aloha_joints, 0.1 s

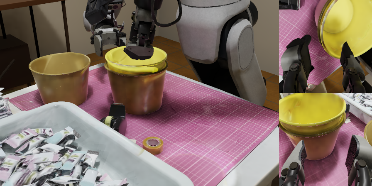R joints -89 -57 59 -90 -81 -32 -22, 338 -35 130, 45 89 -8, 89 -45 0, 63. L joints 27 -46 -24 -91 6 0 -76, 405 147 188, -6 -34 -94, -63 -72 30, 42. Camera 857 654 416, -60 -66 -45, -74 67 -1
[0.463, -0.807, -0.413, -1.593, 0.102, -0.008, -1.328, 0.35, -1.556, -1.001, 1.037, -1.566, -1.419, -0.567, -0.383, 0.52]

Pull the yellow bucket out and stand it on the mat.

[0.430, -0.809, -0.372, -1.586, 0.076, -0.004, -1.313, 0.34, -1.558, -1.008, 1.028, -1.553, -1.436, -0.557, -0.404, 0.53]
